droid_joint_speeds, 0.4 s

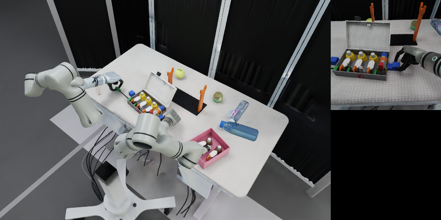R joints 30 -113 28 -104 -29 64 -58, 341 -19 18, -9 82 -56, 99 3 -12, 27, tips -16 97 110, -32 121 134, -29 87 77, -41 86 60, -60 81 54. L joints 14 -91 -51 -101 -120 -19 -106, 341 349 30, 5 -38 -92, 99 -9 9, 19, tips 15 96 108, 41 112 136, 36 84 80, 49 85 63, 64 81 53. Camera -328 -574 1150, 50 40 -77, 63 -78 0

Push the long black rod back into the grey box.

[0.00, 0.00, 0.00, 0.00, 0.00, 0.00, 0.00, 1.00, 0.000, 0.000, 0.000, 0.000, 0.000, 0.000, 0.000, 0.000, 0.000, 0.000, 0.000, 0.000, 0.000, 0.000, 0.000, -0.12, -0.08, 0.34, -0.30, -0.30, -0.51, 0.41, 1.00, 0.000, 0.000, 0.000, 0.000, 0.000, 0.000, 0.000, 0.000, 0.000, 0.000, 0.000, 0.000, 0.000, 0.000, 0.000]
